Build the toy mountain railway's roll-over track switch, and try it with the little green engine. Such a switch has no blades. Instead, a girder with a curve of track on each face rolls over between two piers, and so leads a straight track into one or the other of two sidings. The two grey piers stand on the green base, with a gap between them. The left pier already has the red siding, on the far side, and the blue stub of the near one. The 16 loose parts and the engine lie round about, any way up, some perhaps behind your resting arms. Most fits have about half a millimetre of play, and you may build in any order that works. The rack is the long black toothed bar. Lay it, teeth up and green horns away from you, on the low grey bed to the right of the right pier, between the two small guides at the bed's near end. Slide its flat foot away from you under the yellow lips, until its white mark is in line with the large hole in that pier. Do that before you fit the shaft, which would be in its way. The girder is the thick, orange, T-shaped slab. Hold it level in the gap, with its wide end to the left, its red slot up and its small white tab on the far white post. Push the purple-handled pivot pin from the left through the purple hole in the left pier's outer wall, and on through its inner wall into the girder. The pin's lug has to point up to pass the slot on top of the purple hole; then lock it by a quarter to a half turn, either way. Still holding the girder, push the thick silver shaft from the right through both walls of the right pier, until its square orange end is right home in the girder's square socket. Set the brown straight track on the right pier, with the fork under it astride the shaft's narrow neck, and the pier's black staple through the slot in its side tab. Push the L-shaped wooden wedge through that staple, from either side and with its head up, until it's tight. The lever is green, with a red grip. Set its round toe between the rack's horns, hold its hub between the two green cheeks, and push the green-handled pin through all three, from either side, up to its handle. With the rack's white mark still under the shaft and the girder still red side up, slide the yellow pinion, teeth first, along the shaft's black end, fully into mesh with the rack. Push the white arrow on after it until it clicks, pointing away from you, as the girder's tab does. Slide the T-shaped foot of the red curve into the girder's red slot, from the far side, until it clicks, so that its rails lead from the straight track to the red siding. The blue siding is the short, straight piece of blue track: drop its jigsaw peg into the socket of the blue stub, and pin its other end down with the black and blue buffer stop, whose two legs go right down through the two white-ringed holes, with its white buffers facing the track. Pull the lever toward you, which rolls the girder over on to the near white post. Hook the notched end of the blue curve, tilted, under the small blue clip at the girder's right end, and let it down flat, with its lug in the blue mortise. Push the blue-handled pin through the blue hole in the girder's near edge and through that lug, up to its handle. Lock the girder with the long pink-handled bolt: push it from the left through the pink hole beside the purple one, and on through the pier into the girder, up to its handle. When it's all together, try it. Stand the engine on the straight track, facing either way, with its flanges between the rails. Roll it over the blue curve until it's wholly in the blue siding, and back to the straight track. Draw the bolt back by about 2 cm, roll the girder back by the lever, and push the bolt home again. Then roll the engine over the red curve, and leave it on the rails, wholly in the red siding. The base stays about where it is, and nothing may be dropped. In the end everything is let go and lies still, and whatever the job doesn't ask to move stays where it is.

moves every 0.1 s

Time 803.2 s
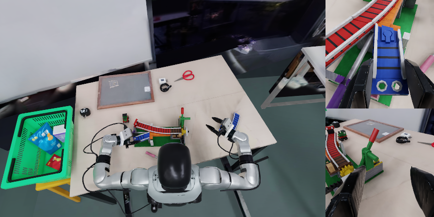C559 R556731364426518565566500575054e588720289 L461753348582549529533499406035e428721291

L498503499
L498503499
L498504499
L498503499
L498503499
L499503499
L500502499
L500502499
L500502499
L500502499
L500502499
L499502499
L499502499
L500502499
L500502498
L500501499
hold
L500501499500500500517
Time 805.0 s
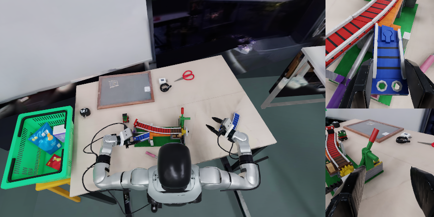C559 R556731364426518565566500575054e588720289 L461753348582550529534499406035e427721291

L500501499500500500517
L500500499500500500514
L502500497
L504495500502502499500
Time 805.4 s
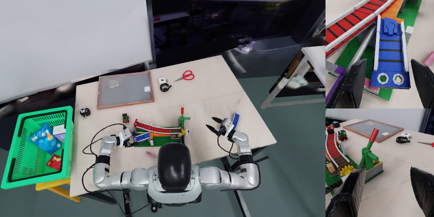C559 R556731364426518565566500575054e588720289 L460755348580552530536497407051e427721290

L503496501
L502496501
L501497501
L501498501
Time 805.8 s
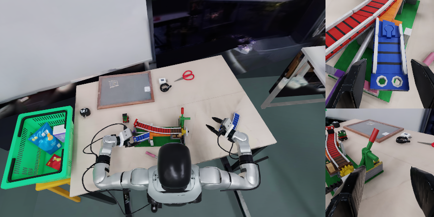C559 R556731364426518565566500575054e588720289 L460755348581551529535498406051e427721290

hold
hold
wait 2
R504506500499507500471 L492495498
R508512501497513499471 L485490495
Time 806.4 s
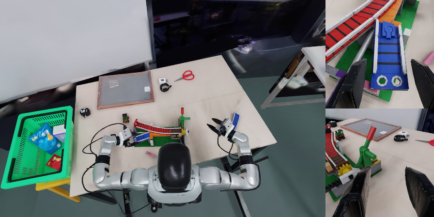C559 R558733364430520568570501571035e587720287 L459753348581551529534499406051e427720290

R511519500495521499484 L477482499502494496500
R514522501494526498500 L474476506505489492500
R517527501492531498500 L468468515510480487500
R519528502492533498500 L463462520513474484500
